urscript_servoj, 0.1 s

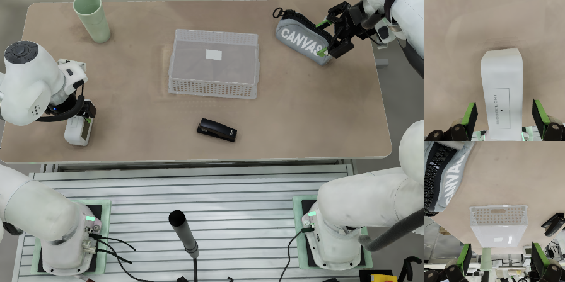R joints 9 -18 -17 -137 36 115 74, 455 -343 188, 6 58 -82, -99 10 0, 82. L joints -27 -46 22 -170 20 125 -14, 281 367 64, 0 0 -100, -12 -99 0, 74. Camera -182 -28 1085, 35 -1 -94, -2 -100 0
servoj([0.1628, -0.3074, -0.3011, -2.3918, 0.6263, 2.0102, 1.2911]) # right
rq_move(0) # right
servoj([-0.4786, -0.8060, 0.3915, -2.9699, 0.3405, 2.1831, -0.2496]) # left
rq_move(26) # left

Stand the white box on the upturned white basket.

servoj([-0.4744, -0.7699, 0.4038, -2.9897, 0.3509, 2.2387, -0.2491]) # left
rq_move(27) # left
